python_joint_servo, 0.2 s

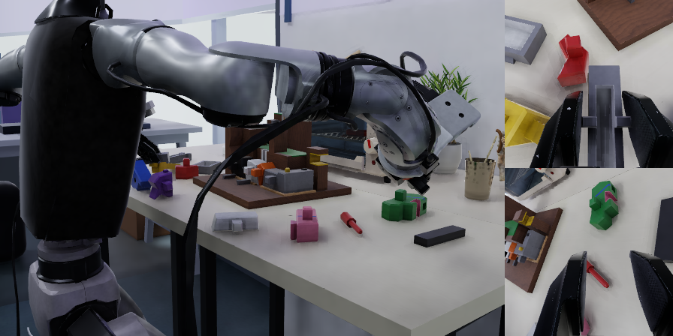R joints -19 -81 10 29 84 40 49, 306 -301 107, 72 56 -41, 24 -75 -62, 32. L joints 36 64 26 -10 -42 10 -44, 214 281 51, 65 -43 -62, -57 -82 -3, 30. Camera -232 -733 236, 55 81 -19, 83 -56 0
right.servo_j([-0.338, -1.419, 0.180, 0.504, 1.458, 0.705, 0.852])
right.gripper.move(0.032)
left.servo_j([0.633, 1.116, 0.450, -0.181, -0.741, 0.183, -0.762])
left.gripper.move(0.030)

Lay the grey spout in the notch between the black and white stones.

right.gripper.move(0.033)
left.servo_j([0.562, 1.193, 0.360, -0.045, -0.673, 0.100, -0.923])
left.gripper.move(0.017)
